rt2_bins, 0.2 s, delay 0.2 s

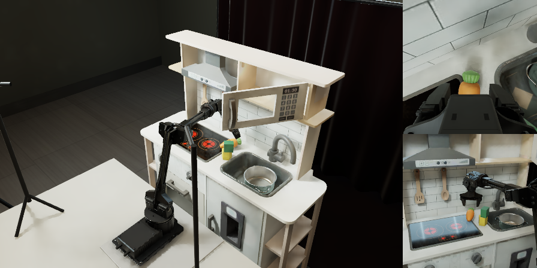R 433 15 137, 39 -19 -90, -47 -88 -1, 50. Camera -537 -680 870, 63 57 -53, 66 -75 -1

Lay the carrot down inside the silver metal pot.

0 128 128 127 128 128 127 0
